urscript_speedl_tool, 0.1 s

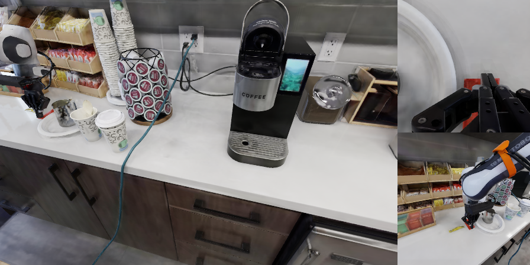R -704 458 730, -8 97 -24, -97 -2 25, 4. Camera 478, 0 61 79, 100 0 0

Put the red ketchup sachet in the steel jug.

speedl(in_tool([-0.146, 0.001, -0.074, -0.03, -0.01, -0.01]), a=5)
rq_move(126)
